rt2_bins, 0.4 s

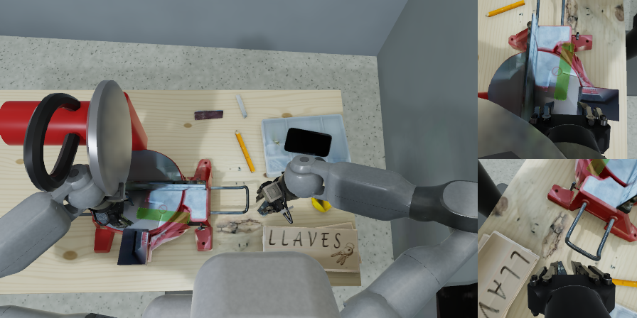R 367 -97 83, 0 28 -96, 87 47 14, 30. L 331 279 151, 4 -17 -98, -100 -3 -3, 53. Camera 50 -3 1294, 36 -2 -93, -2 -100 2

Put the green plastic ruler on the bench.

0 128 128 128 128 128 128 171 134 95 135 134 135 95 94
